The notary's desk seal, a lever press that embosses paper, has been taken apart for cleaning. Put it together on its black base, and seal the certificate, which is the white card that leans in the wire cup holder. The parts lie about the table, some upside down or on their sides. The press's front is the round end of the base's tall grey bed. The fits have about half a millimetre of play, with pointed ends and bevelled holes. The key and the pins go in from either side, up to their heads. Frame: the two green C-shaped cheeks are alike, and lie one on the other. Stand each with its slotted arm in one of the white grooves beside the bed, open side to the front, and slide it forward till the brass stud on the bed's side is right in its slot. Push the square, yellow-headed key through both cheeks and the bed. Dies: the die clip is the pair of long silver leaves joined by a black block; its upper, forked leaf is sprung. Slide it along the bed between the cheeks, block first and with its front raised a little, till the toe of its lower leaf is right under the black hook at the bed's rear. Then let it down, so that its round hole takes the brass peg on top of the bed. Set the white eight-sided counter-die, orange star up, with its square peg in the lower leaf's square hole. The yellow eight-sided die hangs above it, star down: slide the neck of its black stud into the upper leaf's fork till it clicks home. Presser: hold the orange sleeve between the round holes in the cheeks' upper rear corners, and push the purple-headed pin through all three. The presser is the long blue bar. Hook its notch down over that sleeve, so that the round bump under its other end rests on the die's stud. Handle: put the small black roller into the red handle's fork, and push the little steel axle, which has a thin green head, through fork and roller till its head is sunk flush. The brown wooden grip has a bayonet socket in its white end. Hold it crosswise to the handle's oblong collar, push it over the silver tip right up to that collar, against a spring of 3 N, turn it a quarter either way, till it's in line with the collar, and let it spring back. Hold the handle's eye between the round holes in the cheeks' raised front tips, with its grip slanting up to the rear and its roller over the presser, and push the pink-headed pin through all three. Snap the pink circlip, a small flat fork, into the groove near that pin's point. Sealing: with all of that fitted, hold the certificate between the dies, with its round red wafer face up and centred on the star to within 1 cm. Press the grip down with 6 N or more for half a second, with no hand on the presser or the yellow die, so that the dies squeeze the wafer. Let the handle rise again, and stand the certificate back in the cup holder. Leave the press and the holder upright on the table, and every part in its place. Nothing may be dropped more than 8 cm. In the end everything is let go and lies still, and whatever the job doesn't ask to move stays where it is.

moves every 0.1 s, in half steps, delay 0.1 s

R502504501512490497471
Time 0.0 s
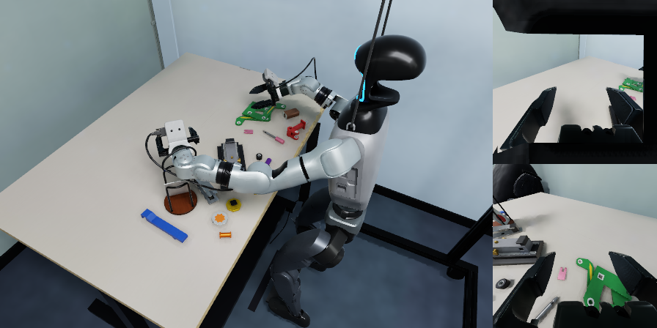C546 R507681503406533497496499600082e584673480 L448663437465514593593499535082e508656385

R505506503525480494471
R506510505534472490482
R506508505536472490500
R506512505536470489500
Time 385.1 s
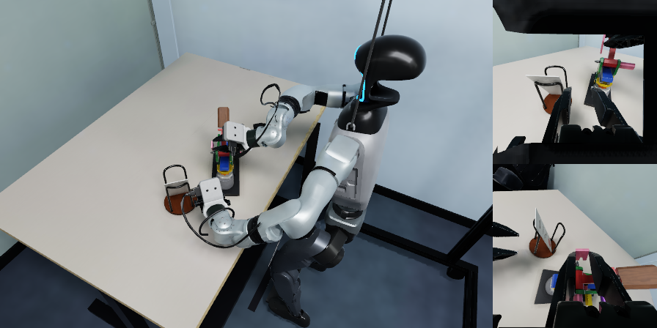C546 R479662421409536519500452588019e540641450 L472678399463517591593499538032e525645349

R500498496497498505490
R501504494
R500506496
R501502494
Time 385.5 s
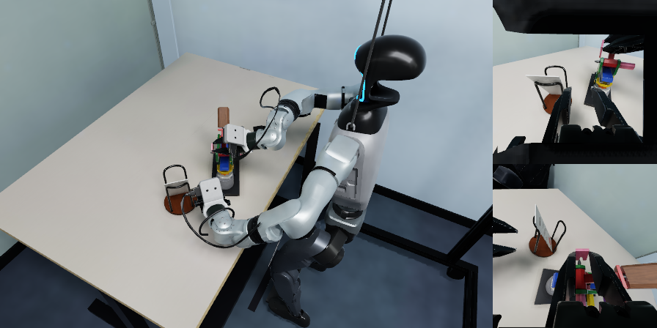C546 R479664422409535520500452588019e541644451 L472678399463517591593499538032e525645349

R502496490
R502494490
R502494490
R502494490
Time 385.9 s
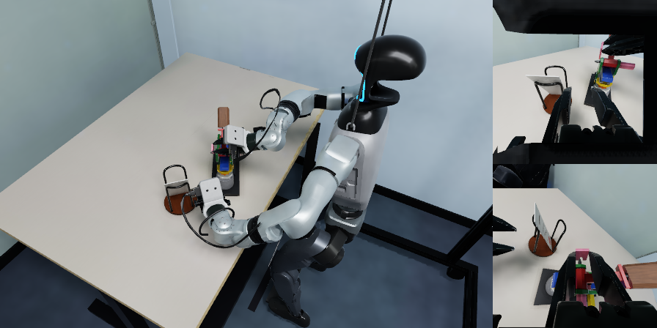C546 R479665422408535520500452588019e541645451 L472678399463517591593499538032e525645349

R501492489
R502494492
R501494494
R501496494
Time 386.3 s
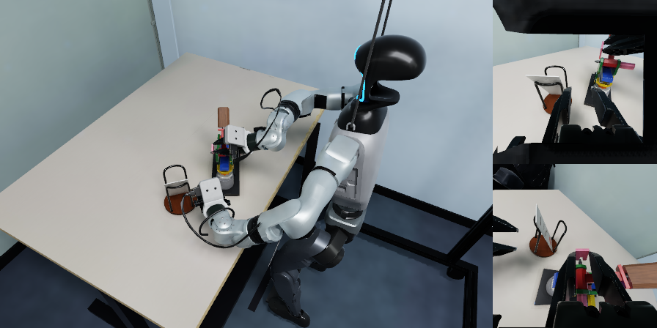C546 R479665421408535518500452588019e541645451 L472678399463517591593499538032e525645349

hold
hold
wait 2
R499504502504500502490
R500508504505500504490
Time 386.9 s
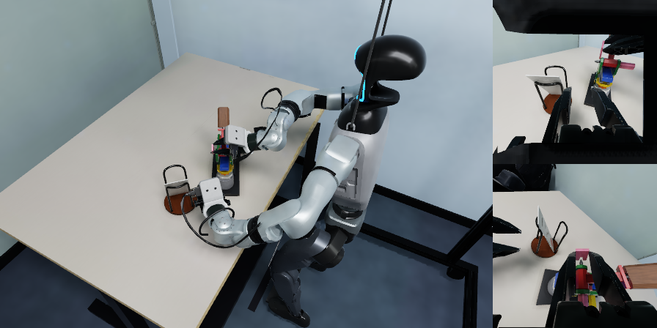C546 R479664421408534518499453588019e541645451 L472678399463517591593499538032e525645349

R501514507
R501516507
R498514513
R498516513
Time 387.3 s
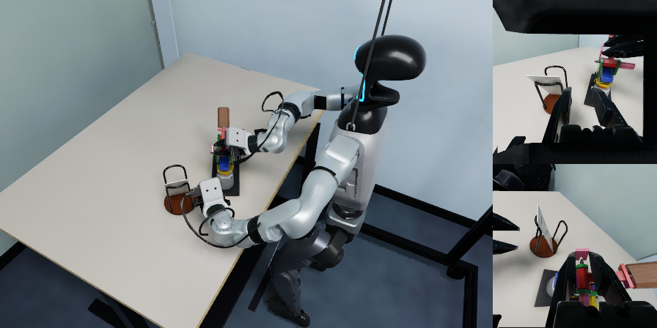C546 R479666421407532518500452588019e541647451 L472678399463517591593499538032e525645349

R500514509
R502510505
R505506504
R505506504
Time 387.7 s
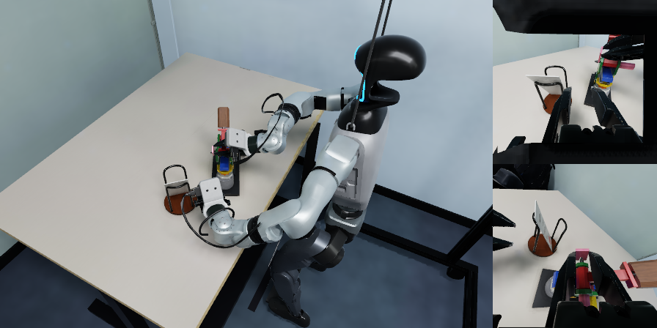C546 R479667422407532518500452587019e541648452 L472678399463517591593499538032e525645349

R504506506
R505506504
R503508508
R503512508
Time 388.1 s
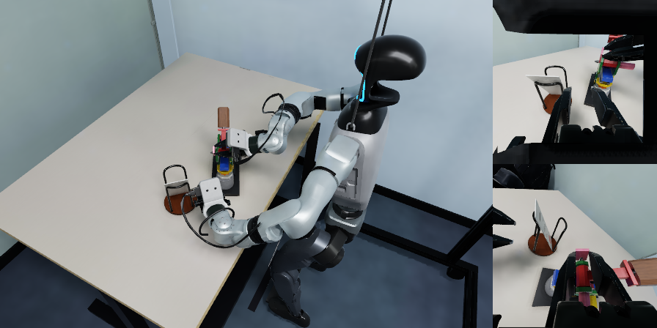C546 R480668423407532518500452587019e541648453 L472678399463517591593499538032e525645349

R499514511
R500516509
R500516509
R500516509
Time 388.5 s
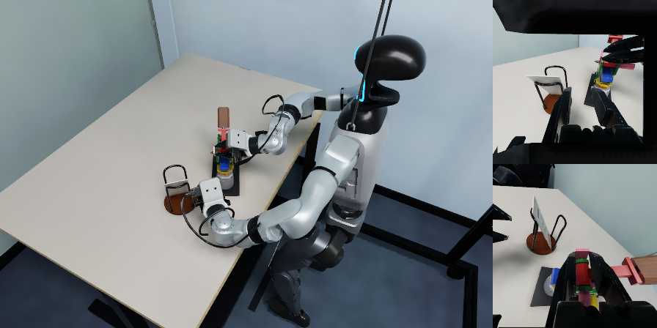C546 R480670424407532519501452587019e542649454 L472678399463517591593499538032e525645349

R501516507
R501516507
R500512504
R501512503
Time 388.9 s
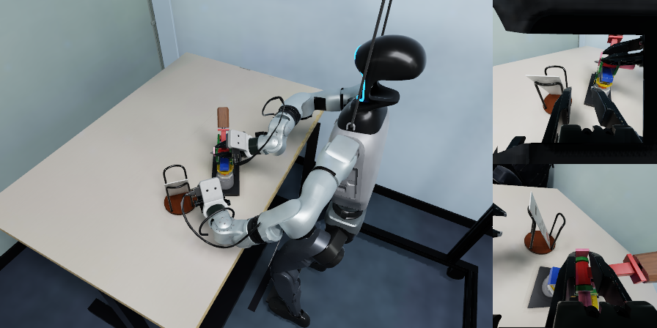C546 R480671425407531519501452587019e542650454 L472678399463517591593499538032e525645349

R503510504
R503510504
R503510504
R501510503
R501508503
hold
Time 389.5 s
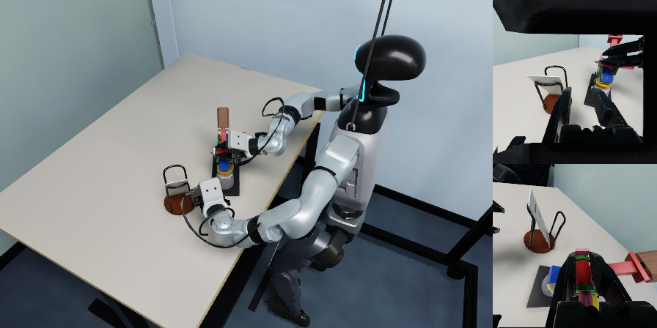C546 R480672425407532519501451587019e542651455 L472678399463517591593499538032e525645349

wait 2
R500502500501500498514
R500502500501500498510
R500500500500500500508
hold
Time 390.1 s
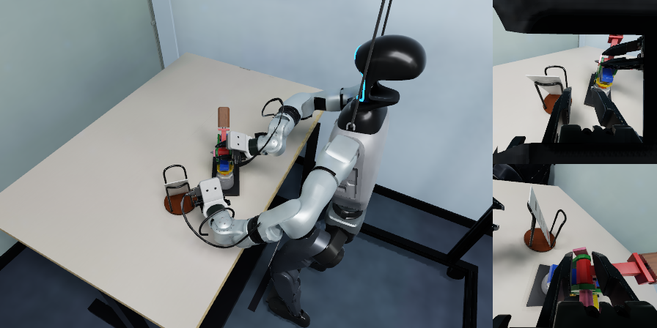C546 R480673425407533518500451587029e542651455 L472678399463517591593499538032e525645349

hold
hold
R512494497
R522490495
R537486493
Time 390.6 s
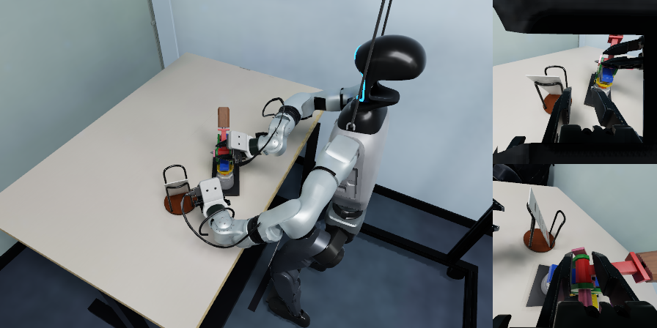C546 R481672425407532519501451587029e542651455 L472678399463517591593499538032e525645349

R545480493
R550454517493496501500
R547432540488494501500
R548418567485490504500
